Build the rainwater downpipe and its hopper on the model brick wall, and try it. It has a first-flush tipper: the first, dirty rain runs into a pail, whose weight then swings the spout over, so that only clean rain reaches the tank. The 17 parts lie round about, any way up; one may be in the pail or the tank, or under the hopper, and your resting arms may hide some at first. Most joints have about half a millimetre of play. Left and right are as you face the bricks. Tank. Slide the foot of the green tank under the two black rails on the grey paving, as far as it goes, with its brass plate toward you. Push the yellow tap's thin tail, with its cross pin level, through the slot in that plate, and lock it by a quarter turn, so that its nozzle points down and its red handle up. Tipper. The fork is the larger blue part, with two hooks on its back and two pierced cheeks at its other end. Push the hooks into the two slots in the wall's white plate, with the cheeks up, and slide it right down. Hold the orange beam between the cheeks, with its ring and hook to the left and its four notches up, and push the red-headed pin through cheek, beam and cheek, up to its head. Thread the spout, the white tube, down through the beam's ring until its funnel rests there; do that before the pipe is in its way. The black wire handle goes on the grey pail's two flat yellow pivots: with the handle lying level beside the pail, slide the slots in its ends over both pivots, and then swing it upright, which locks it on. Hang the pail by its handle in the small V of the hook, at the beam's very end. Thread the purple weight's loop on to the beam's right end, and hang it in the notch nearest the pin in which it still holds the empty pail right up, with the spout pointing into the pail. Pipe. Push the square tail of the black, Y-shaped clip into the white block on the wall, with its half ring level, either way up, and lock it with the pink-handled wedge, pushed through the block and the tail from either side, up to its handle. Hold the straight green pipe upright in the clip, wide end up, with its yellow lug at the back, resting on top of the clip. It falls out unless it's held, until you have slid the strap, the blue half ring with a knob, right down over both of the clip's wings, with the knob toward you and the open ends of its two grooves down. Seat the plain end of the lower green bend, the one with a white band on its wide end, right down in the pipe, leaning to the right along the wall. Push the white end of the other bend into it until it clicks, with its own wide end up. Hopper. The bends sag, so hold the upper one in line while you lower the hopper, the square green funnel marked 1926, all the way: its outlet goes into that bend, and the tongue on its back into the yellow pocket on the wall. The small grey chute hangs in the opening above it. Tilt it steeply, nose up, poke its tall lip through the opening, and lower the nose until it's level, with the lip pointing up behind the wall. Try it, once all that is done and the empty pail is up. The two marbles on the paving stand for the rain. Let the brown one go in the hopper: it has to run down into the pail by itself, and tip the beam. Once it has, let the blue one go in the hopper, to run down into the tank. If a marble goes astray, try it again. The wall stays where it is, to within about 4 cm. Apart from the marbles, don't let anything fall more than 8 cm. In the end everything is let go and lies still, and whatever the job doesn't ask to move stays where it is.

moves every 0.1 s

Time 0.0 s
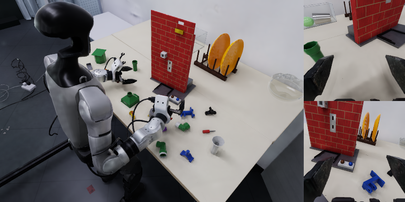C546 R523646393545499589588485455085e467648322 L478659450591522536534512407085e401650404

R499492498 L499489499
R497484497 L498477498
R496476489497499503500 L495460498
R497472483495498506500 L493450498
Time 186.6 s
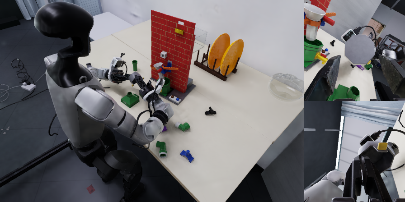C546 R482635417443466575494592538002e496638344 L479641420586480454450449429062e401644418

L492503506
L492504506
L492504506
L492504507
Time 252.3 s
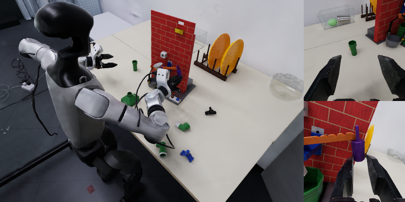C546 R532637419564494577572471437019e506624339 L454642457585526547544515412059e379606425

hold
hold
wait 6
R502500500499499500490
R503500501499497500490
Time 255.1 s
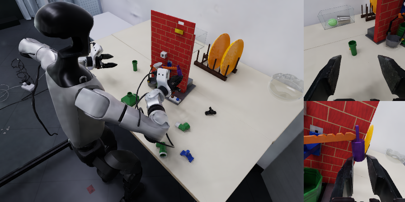C546 R532637420565494576571470437019e506625340 L454642457585526547544515412059e379606425

hold
hold
hold
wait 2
R500500499
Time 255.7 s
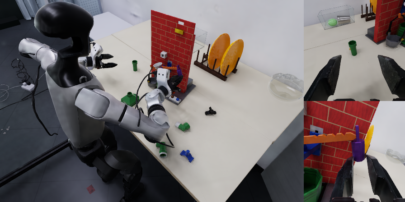C546 R532637420564494576572470437019e506625340 L454642457585526547544515412059e379606425

R501500498501499501490
R501500498502498501490
R501501498
R501501498
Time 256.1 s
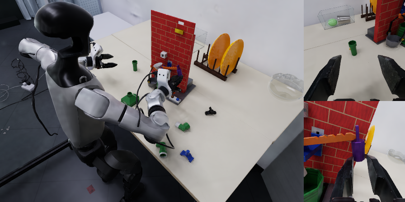C546 R532637420563493578573472438019e506625339 L454642457585526547544515412059e379606425

R501501498
R501501498
hold
hold
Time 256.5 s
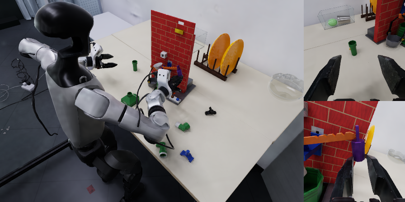C546 R532637419563493578573472438019e506625339 L454642457585526547544515412059e379606425

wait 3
R500500500499500500490
hold
R500500500498500500490
hold
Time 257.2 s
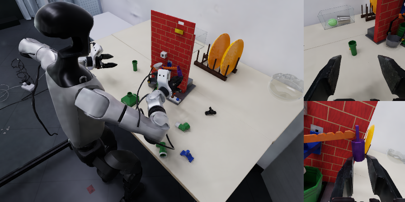C546 R532638419563494578573470438019e506624339 L454642457585526547544515412059e379606425

R499500501
R499500502
R498501502
R497502502
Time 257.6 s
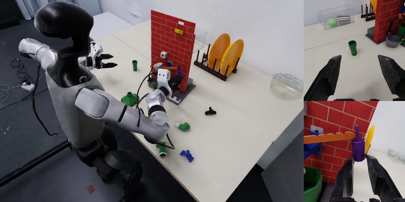C546 R532637419563494577573470438019e506624339 L454642457585526547544515412059e379606425

R496503503
R494503504
R494503505
R493504505
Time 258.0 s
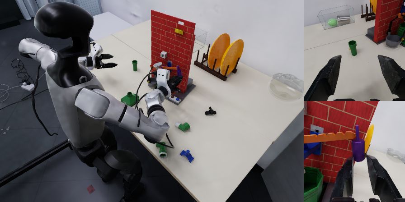C546 R532638419565494576572471437019e506625340 L454642457585526547544515412059e379606425

R500500500500500500490
hold
hold
hold
